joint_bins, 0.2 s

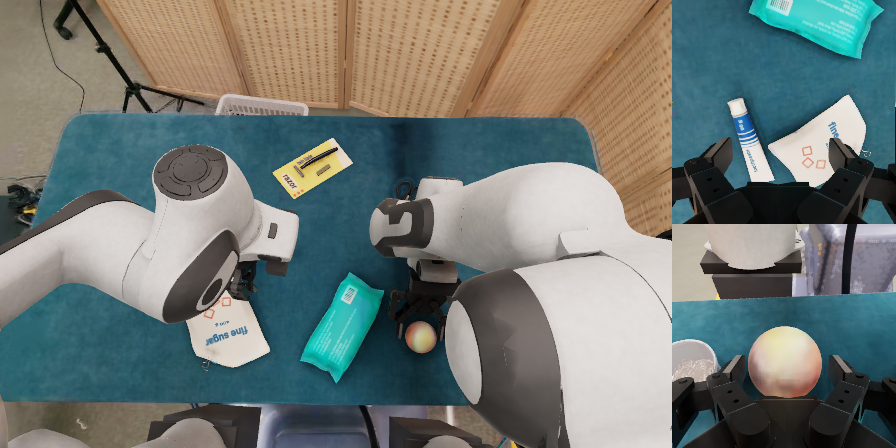R joints 15 26 -7 -136 9 110 135, 260 -193 32, -79 1 -62, 1 100 0, 75. L joints -24 -26 4 -158 3 132 29, 341 130 212, 0 0 -100, -100 9 0, 83. Camera 169 -20 866, 36 2 -93, 6 -100 0

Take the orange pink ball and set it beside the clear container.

128 122 127 130 126 120 129 226 128 128 128 128 128 128 128 250
